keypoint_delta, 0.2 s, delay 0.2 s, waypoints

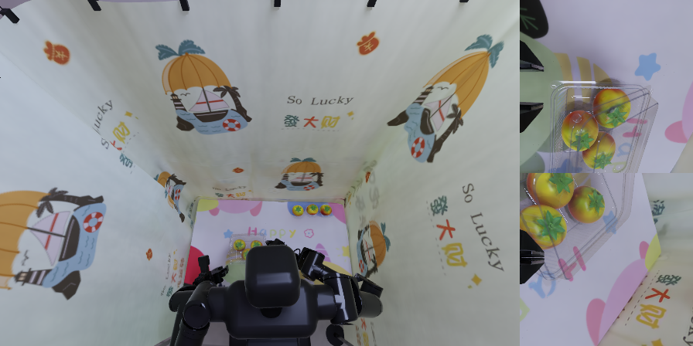R 20 1344 211, -64 61 48, 60 0 80, 0. L -226 1340 75, 35 82 45, 91 -42 4, 31. Camera 1454, -2 90 44, 100 2 0

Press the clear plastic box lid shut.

R500519485502501501502501501 L499498495504498499496502498
